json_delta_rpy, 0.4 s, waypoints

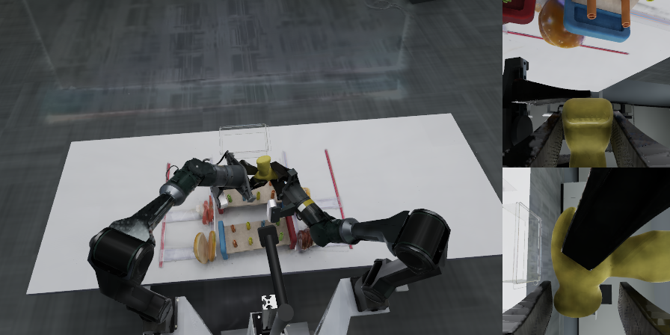R 314 -64 226, 89 44 -9, 12 -3 99, 53. L 304 -14 229, 24 -77 -59, 95 32 -3, 37. Camera -145 31 1001, 53 -3 -85, -10 -100 -3

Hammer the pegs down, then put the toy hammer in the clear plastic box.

{"right": {"position": {"x": -41.8, "y": -25.3, "z": -0.6}, "rotation": {"roll": 18.8, "pitch": 15.6, "yaw": 0.3}}, "left": {"position": {"x": -11.9, "y": 4.7, "z": -4.3}, "rotation": {"roll": 6.6, "pitch": -5.7, "yaw": -7.9}, "grip": 0.00}}
